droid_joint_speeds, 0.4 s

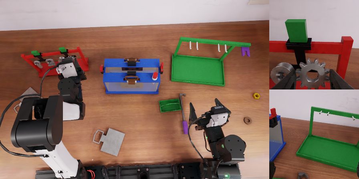R joints -3 1 0 -5 -9 -7, 243 -237 167, 99 9 -12, 11 -99 10, 91. L joints 1 115 35 76 -9 0, 470 295 125, 98 20 -7, 20 -98 0, 38. Camera 72 27 797, 35 -1 -94, -4 -100 0

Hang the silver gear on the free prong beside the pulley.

[0.00, 0.00, 0.00, 0.00, 0.00, 0.00, 0.00, 0.05, -0.01, 0.11, -0.11, 0.12, 0.02, 1.00]
